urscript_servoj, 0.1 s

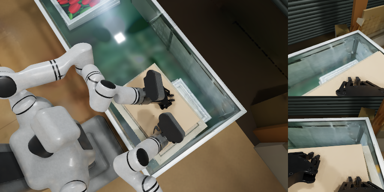R joints 60 61 -113 -125 -114 -96 261, 392 -177 64, 56 3 -83, 4 -100 0, 15. L joints -80 -111 105 96 152 100 -229, 449 -71 70, 64 -27 -72, -42 -91 -3, 15. Camera 254 -167 919, 12 19 -97, 83 -55 0
servoj([1.0543, 1.0683, -1.9735, -2.1878, -1.9864, -1.6729, 4.5512]) # right
rq_move(195) # right
servoj([-1.3995, -1.9347, 1.8255, 1.6705, 2.6599, 1.7391, -3.9899]) # left
rq_move(193) # left

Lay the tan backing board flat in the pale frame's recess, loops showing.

servoj([1.0170, 1.0453, -1.9568, -2.1942, -1.9793, -1.6519, 4.5250]) # right
rq_move(255) # right
servoj([-1.4228, -1.9495, 1.8323, 1.6388, 2.6652, 1.7336, -3.9964]) # left
rq_move(255) # left
